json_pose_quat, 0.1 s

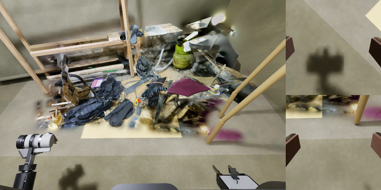R 319 -411 365, 74 -1 -68, -1 -100 0, 74. L 446 576 345, 27 26 -93, 68 -73 0, 74. Base. Camera 137 -1 1160, 66 0 -75, 0 -100 -1
{"right": {"position": [0.319, -0.411, 0.365], "rotation": [0.003, 0.916, -0.004, 0.402], "gripper": 0.074}, "left": {"position": [0.446, 0.576, 0.345], "rotation": [0.072, -0.913, -0.359, -0.178], "gripper": 0.074}, "base": [0.000, 0.000, 0.000]}

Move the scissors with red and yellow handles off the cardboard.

{"right": {"position": [0.320, -0.411, 0.365]}, "left": {"rotation": [0.072, -0.914, -0.358, -0.178]}, "base": [0.004, 0.001, -0.009]}
